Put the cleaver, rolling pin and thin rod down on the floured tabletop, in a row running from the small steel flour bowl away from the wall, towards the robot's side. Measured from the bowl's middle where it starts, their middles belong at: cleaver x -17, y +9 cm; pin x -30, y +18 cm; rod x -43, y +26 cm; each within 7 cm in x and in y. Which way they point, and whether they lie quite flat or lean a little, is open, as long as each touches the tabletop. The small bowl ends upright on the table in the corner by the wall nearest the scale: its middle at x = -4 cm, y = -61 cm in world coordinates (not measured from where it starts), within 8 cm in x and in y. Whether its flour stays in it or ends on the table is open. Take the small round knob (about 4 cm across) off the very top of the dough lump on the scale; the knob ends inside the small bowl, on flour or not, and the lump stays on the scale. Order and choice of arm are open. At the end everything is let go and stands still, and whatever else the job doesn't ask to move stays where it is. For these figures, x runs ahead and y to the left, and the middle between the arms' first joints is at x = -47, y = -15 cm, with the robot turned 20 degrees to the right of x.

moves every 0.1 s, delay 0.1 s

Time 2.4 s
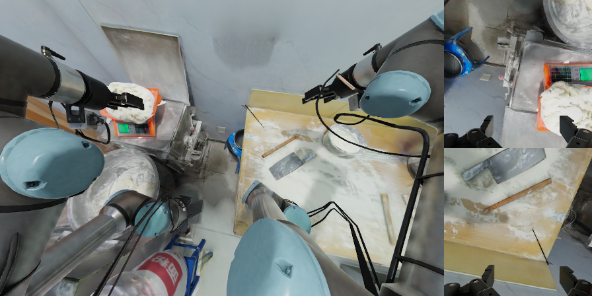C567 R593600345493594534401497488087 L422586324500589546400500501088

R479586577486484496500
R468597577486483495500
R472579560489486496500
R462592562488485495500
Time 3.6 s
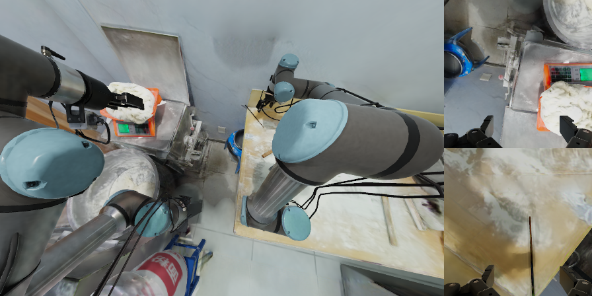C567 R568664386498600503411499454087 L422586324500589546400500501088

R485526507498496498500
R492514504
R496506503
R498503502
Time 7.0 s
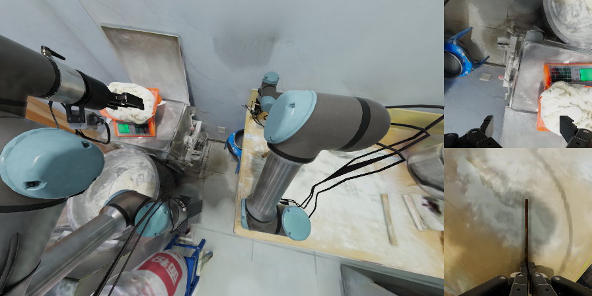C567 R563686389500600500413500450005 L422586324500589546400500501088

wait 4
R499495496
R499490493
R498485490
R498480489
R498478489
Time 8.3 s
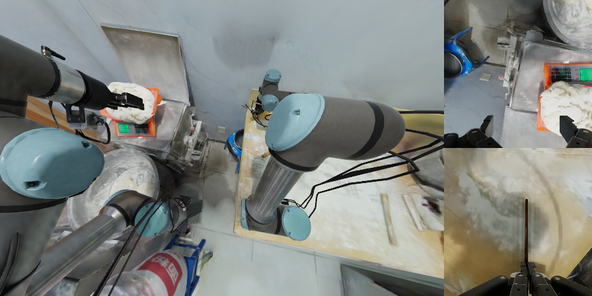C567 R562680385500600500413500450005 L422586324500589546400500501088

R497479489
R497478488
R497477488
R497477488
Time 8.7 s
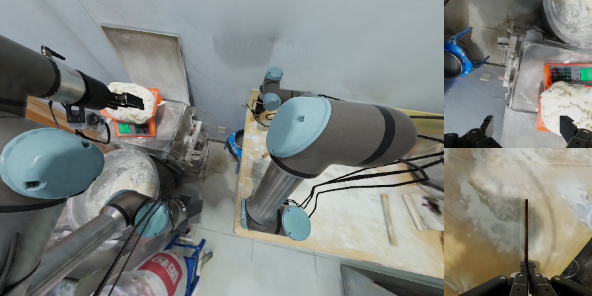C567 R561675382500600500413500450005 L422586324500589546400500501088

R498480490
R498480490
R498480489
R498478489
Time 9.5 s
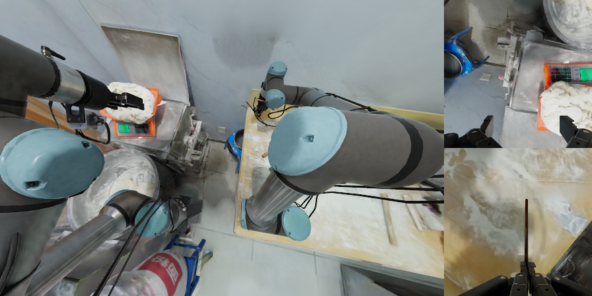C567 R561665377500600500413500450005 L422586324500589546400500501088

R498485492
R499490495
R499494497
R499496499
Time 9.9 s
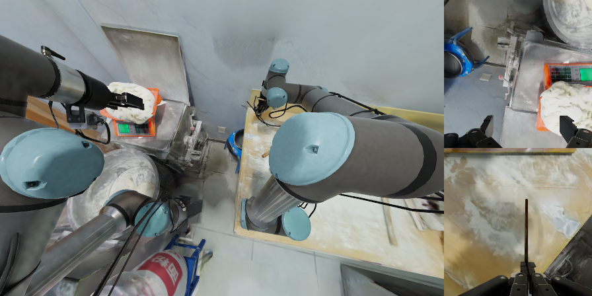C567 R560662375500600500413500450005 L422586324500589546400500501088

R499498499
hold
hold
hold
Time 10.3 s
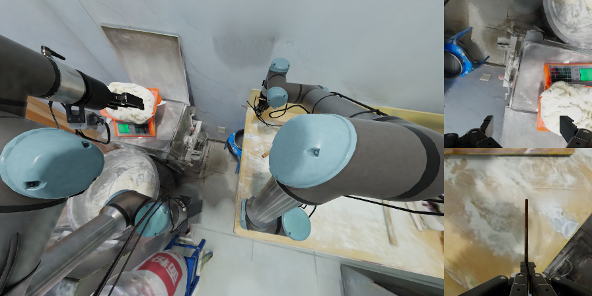C567 R560661374500600500413500450005 L422586324500589546400500501088

hold
R504501500500501500495
R515500499500503500495
R531499496500507500495
R552498492500512500495
R573496486500518500495
R594496478500523500495
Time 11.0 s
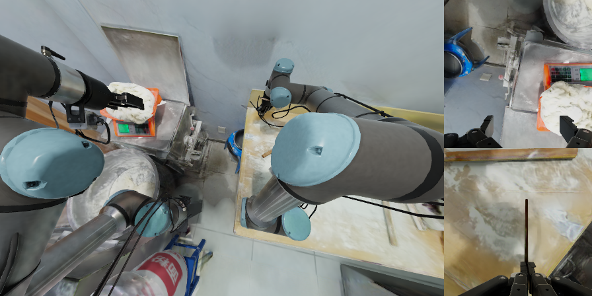C567 R566661373500600500411500454005 L422586324500589546400500501088

R612495468500528500495
R626495456500533500495
R600496462500526500495
R606496451500529500495
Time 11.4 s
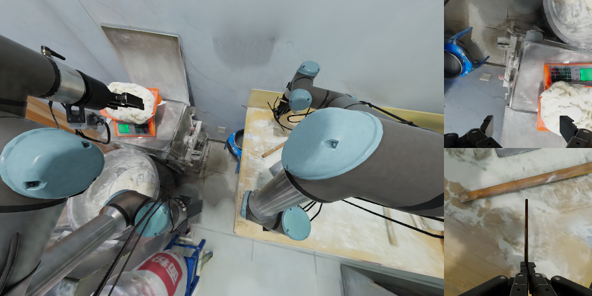C567 R591660367500600500403500475005 L422586324500589546400500501088

R612496438500533500495
R590497447500527500495
R600497432500532500495
R605497416500536500495
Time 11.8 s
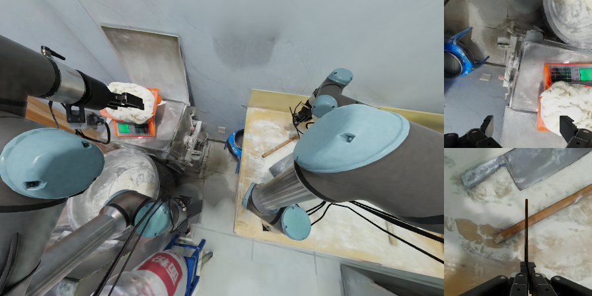C567 R616659354500600500400500499005 L422586324500589546400500501088

R584498429500529500495
R590498412500534500495
R590498396500538500495
R571499414500531500495
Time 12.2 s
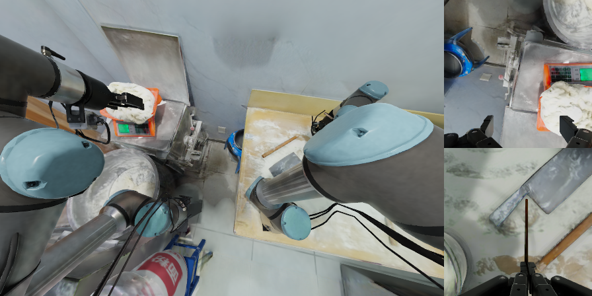C567 R639658336500600499403500526005 L422586324500589546400500501088

R572500397500536500495
R567501383500539500495
R552501404500532500495
R548501389500536500495
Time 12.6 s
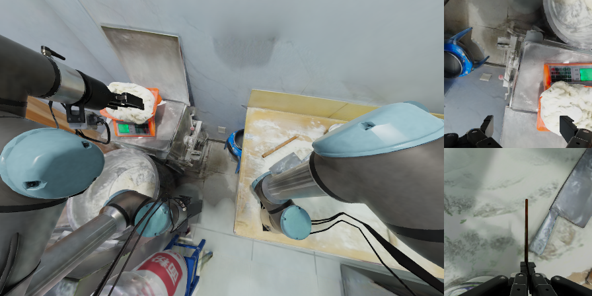C567 R657658311500600500415500553005 L422586324500589546400500501088

R541502379500539499495
R530502402500531499495
R525503392500535499495
R517504386500537500495
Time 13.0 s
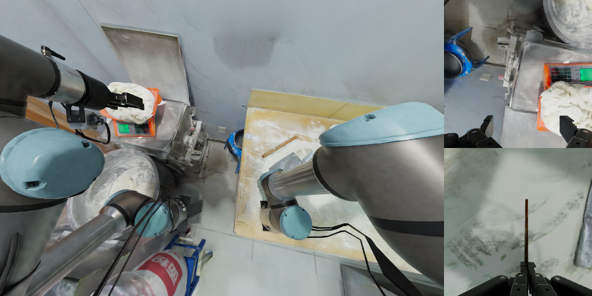C567 R667659285500600500435500576005 L422586324500589546400500501088

R510506376500541500495
R501507371500544500495
R492508375500544500495
R484508384500542500495
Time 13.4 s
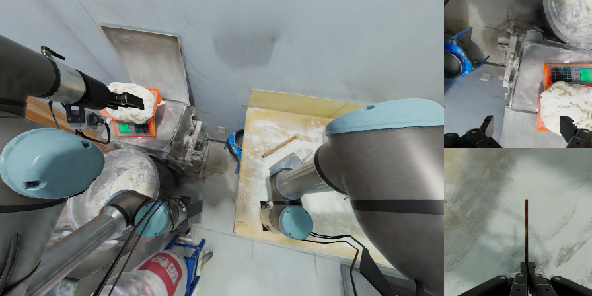C567 R670660253500600500467500594005 L422586324500589546400500501088

R478508396500539500495
R475507409500535500495
R474507422500531500495
R475506437500526500495
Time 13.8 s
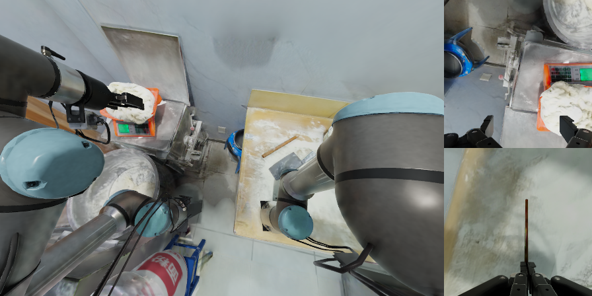C567 R666662231500600500495500600005 L422586324500589546400500501088

R479505451500521500495
R484504465500515500495
R490503478500509500495
R494502487500505500495
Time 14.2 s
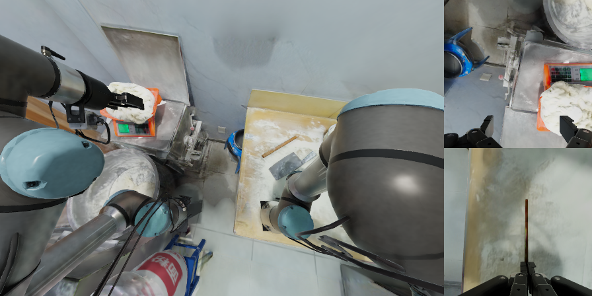C567 R661663218499600500513500599005 L422586324500589546400500501088

R497501493
R499500496
R500500498
hold
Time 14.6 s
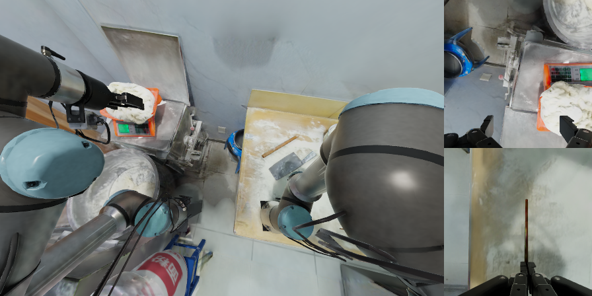C567 R660663216499600500516500599005 L422586324500589546400500501088

hold
R500506500
R500512500
R500518500
R500522501
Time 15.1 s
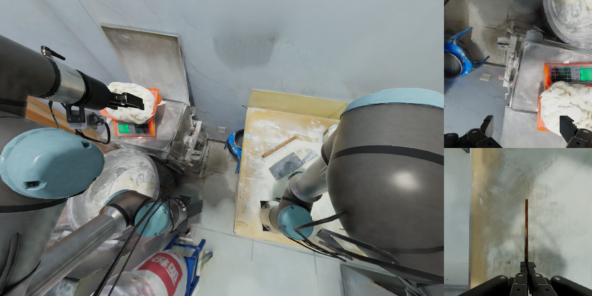C567 R660664215500600500517500599005 L422586324500589546400500501088

R500523501
R500524501
R500524501
R499524501
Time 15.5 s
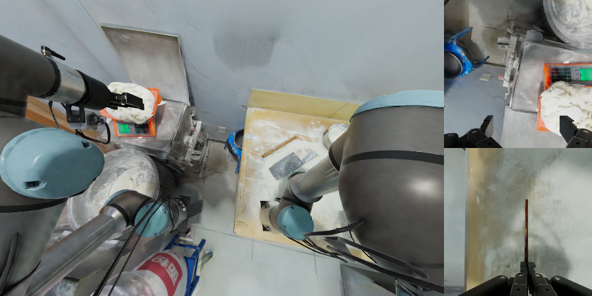C567 R660670215500600500517500599005 L422586324500589546400500501088

R499524501
R499525501
R500525501
R500525501
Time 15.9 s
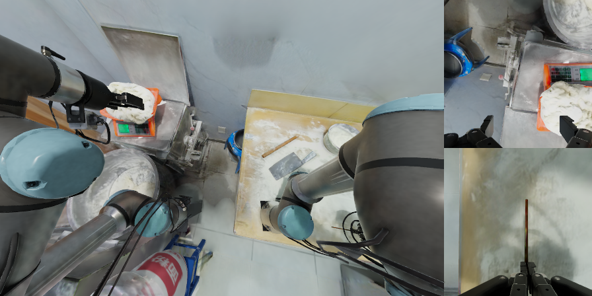C567 R660675215500600500517500599005 L422586324500589546400500501088

R500525501
R500524501
R500521501
R500518501
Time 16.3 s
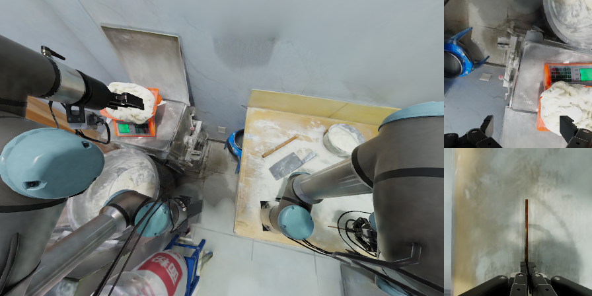C567 R660681215500600500517500599005 L422586324500589546400500501088

R500514501
R500510501
R499507501500500500521
R499504501500500500521
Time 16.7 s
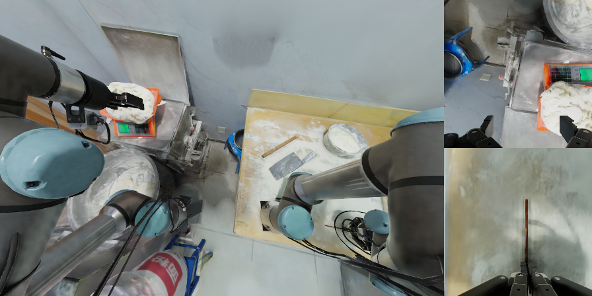C567 R660685215500600500517500599005 L422586324500589546400500501088

R499502501500500500521
R500501501500500500521
R500501501500500500512
hold
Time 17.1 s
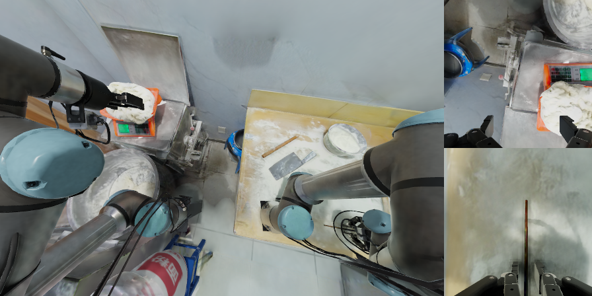C567 R660685215500600500517500599026 L422586324500589546400500501088

hold
hold
hold
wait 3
R500494499500500500520
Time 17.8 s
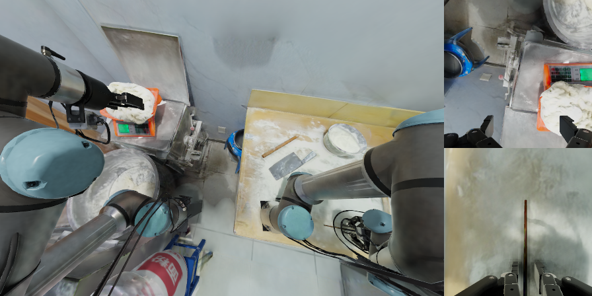C567 R660686216500600500517500599026 L422586324500589546400500501088

R500488499500500500520
R500482499500500500520
R501477499500500500520
R501475499500500500508
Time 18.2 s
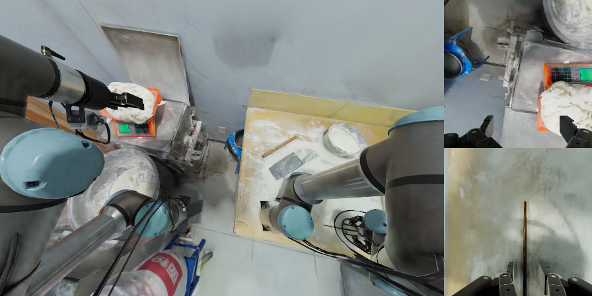C567 R660684216500600500517500599041 L422586324500589546400500501088

R501475499
R501476499
R501482499
R501488499
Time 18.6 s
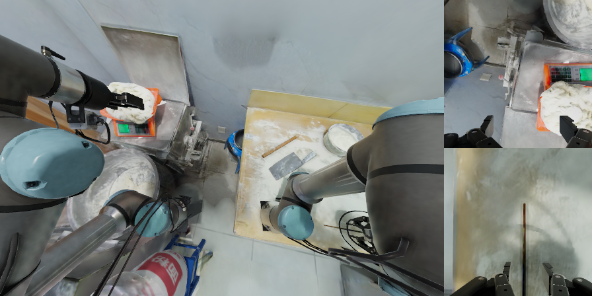C567 R660678216499600500517500599045 L422586324500589546400500501088

R500493499
R500496499
R500497499
R501498499
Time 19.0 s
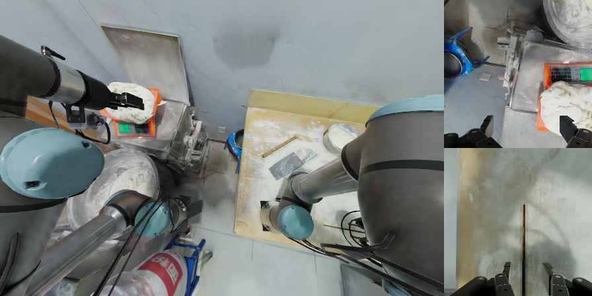C567 R660676216499600500517500599045 L422586324500589546400500501088

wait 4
R500500501
R501501505500496500500
R502500510500491500500
R504500518500485500500
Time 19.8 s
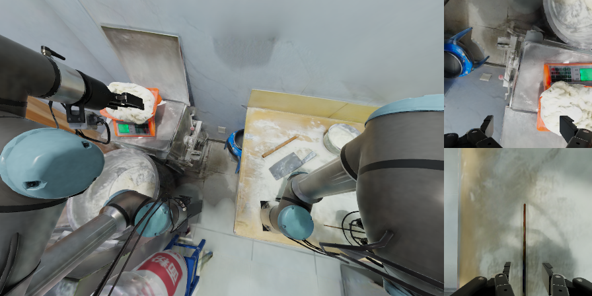C567 R660676216500600500516500599045 L422586324500589546400500501088

R506500525500479500500
R507500533500472500500
R508500540500466500500
R508500548500460500500
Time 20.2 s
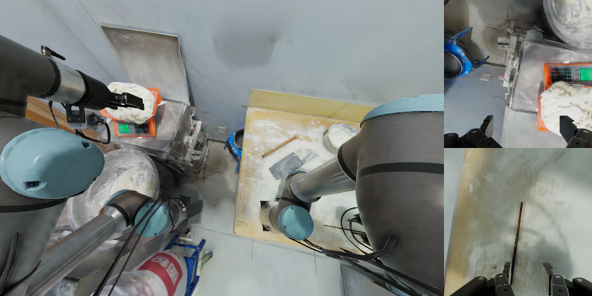C567 R661675221500600500500500600045 L422586324500589546400500501088

R507500555500455500500
R505500561500450500500
R503500567500445500500
R500500573500441500500
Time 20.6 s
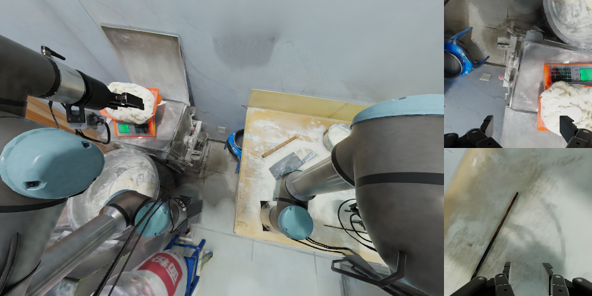C567 R663675234499600500464500593045 L422586324500589546400500501088

R496500578500437500500
R491500582500434500500
R486500586500431500500
R480500588500429500500
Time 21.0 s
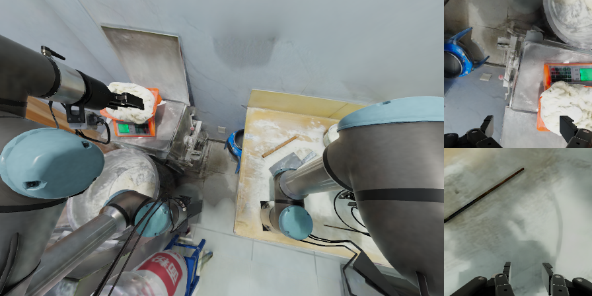C567 R662675252499600500423500563045 L422586324500589546400500501088

R474500590500427500500
R468500590500426500500
R462500590500425500500
R456500588500425500500
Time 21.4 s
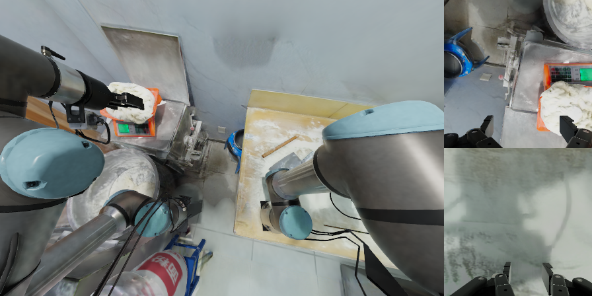C567 R657675273499600500400500508045 L422586324500589546400500501088

R451500586500425500500
R446500583500426500500
R441500579500426500500
R437501575500428500500
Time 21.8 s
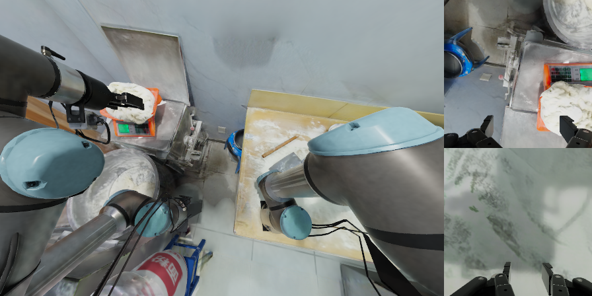C567 R646675294500600500415499448045 L422586324500589546400500501088

R434501569500430500500
R433501564500432500500
R432501558500435500500
R432501552500438500500
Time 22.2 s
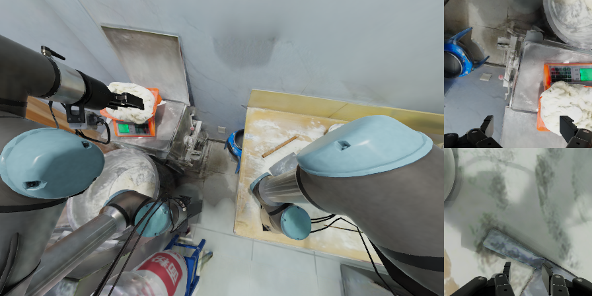C567 R631675311500600500459500409045 L422586324500589546400500501088

R434501546500442500500
R436501540500447500500
R440501534500451500500
R445501529500457500500
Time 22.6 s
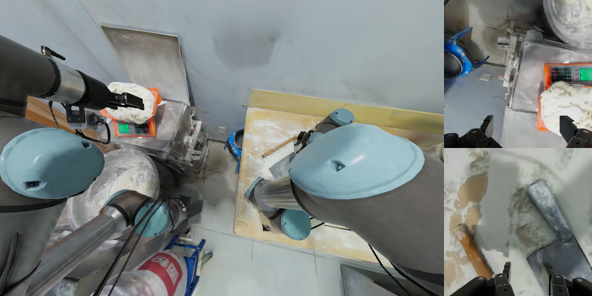C567 R615675323500600500507500400045 L422586324500589546400500501088

R452501524500462500500
R459501519500468500500
R467501514500475500500
R476500510500482500500
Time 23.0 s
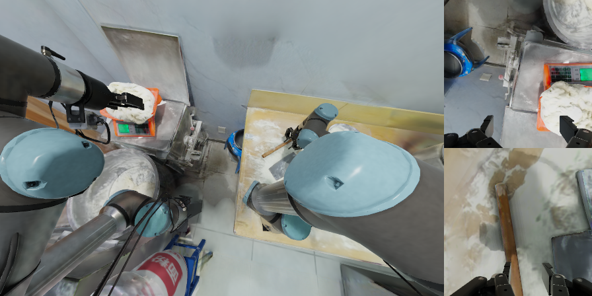C567 R603675329500600500539500408045 L422586324500589546400500501088

R485500506500489500500
R491500503500494500500
R495501502500497500500
R497501501
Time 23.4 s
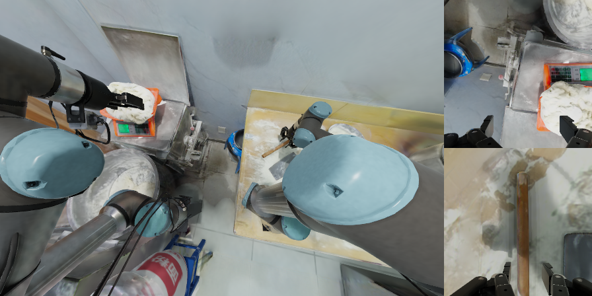C567 R599675331500600500549500413045 L422586324500589546400500501088

R498501500
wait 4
R500506500
R500512500500499500500
R500518500
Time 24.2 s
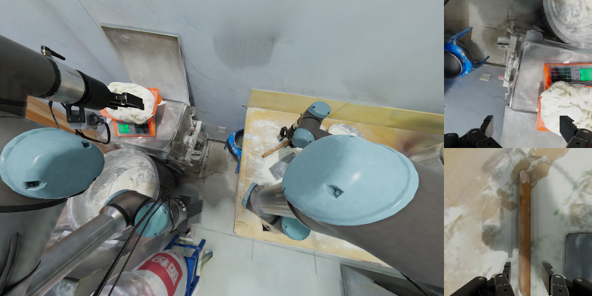C567 R598676331500600500550500414045 L422586324500589546400500501088

R500521500
R500523500
R500522500500499500500
R500519500
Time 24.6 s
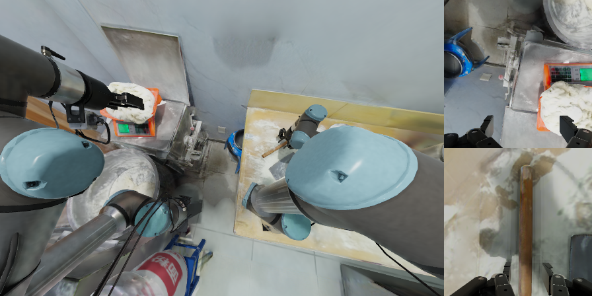C567 R598681331500600500551500414045 L422586324500589546400500501088

R500516499
R500512499
R500509499
R500505500500500501460
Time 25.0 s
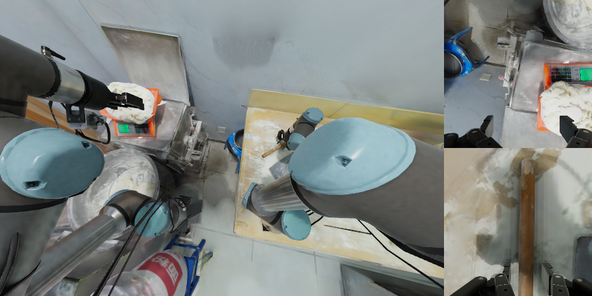C567 R598685331500600500552500414045 L422586324500589546400500501088

R500502500500500501460
R500500500500500500460
hold
R501499500500500500466
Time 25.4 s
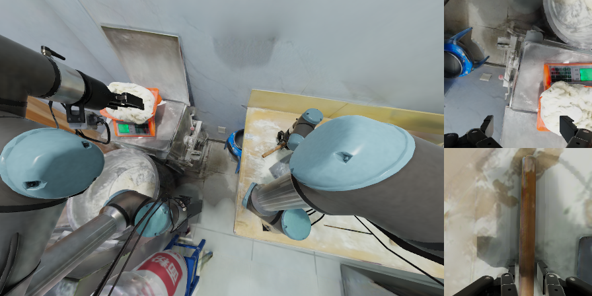C567 R598686331500600500552500414027 L422586324500589546400500501088

R501498500500500500478
R501498500500500500478
R501498500500500500478
R501493500
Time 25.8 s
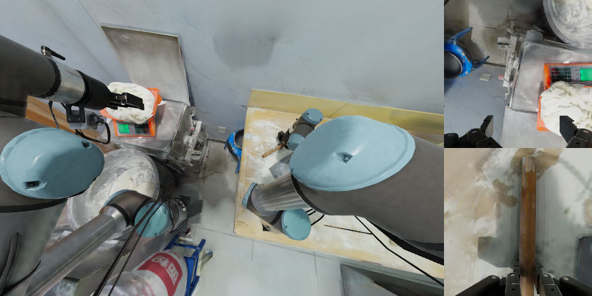C567 R598685331500600500552500415021 L422586324500589546400500501088

R501487501
R501482501
R500478500
R500477500
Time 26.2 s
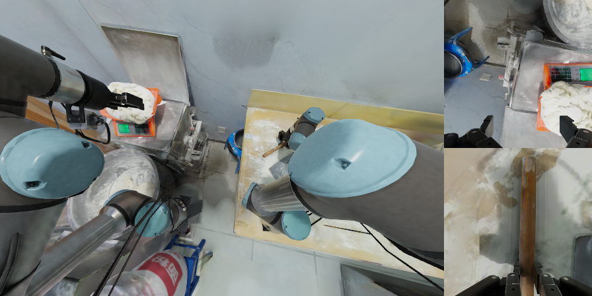C567 R598683331500600500552500414021 L422586324500589546400500501088

R500476500
R500481500
R500481500
R500480500
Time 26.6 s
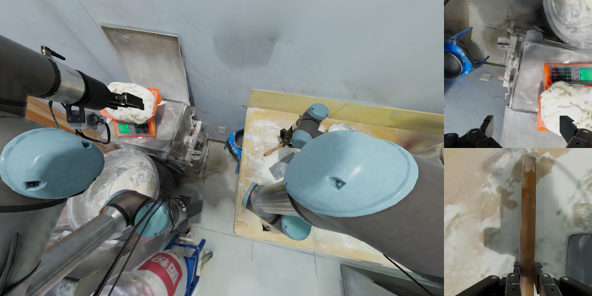C567 R598677331500600500552500414021 L422586324500589546400500501088

R500479501
R500477501
R500476501
R500476500
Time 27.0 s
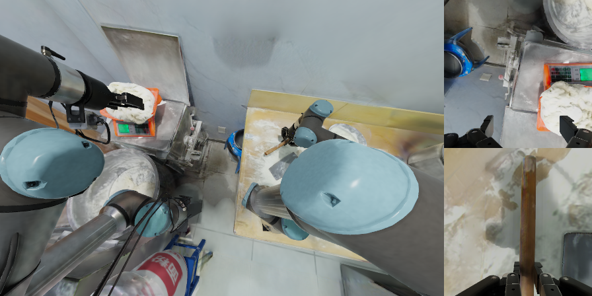C567 R598672331500600500552500414021 L422586324500589546400500501088

R500481500
R500481500
R500480500
R500479501
